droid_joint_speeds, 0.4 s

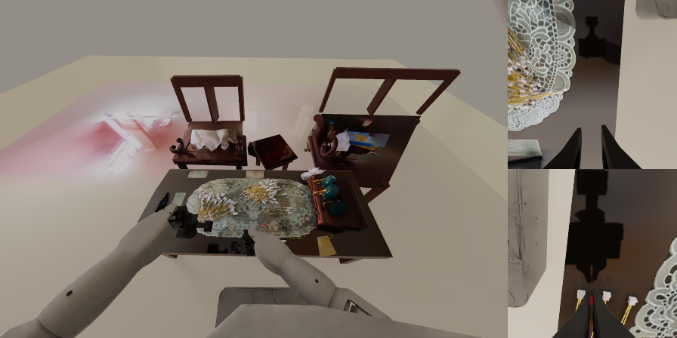R joints -7 -12 53 85 70 -41 77, 346 61 25, 1 -1 -100, 99 16 0, 3. L joints -8 53 -20 -111 -41 27 80, 377 337 174, -1 0 -100, -100 2 1, 17. Torso joints -415. Base. Camera 158 59 914, 63 0 -78, 1 -100 0

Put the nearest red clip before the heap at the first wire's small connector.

[0.06, 0.04, -0.05, -0.01, 0.07, 0.04, 0.00, 1.00, 0.00, 0.00, 0.00, 0.00, 0.00, 0.00, 0.00, 0.80, 0.000, 0.000, 0.000, 0.000]
